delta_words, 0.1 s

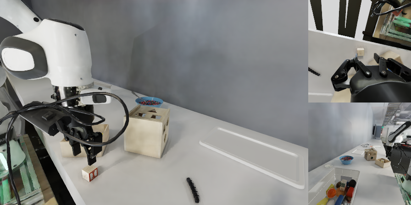R -188 293 360, 0 100 3, -85 -2 52, 64. Camera 357, 1 32 95, 100 -4 0

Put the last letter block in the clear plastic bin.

R right 13 up 1 near 13 tipnear 2 close 1
